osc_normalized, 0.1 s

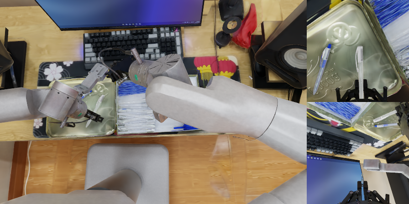R 398 -62 234, 44 54 -72, -66 73 15, 4. L 298 55 35, 5 -2 -100, -46 -89 -1, 8. Camera 164 -166 768, 23 0 -97, -2 -100 -1

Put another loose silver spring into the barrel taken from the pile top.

[0.000, 0.000, 0.000, 0.000, 0.000, 0.000, 1.00, -0.002, 0.000, 0.006, 0.000, 0.000, 0.000, 1.00]
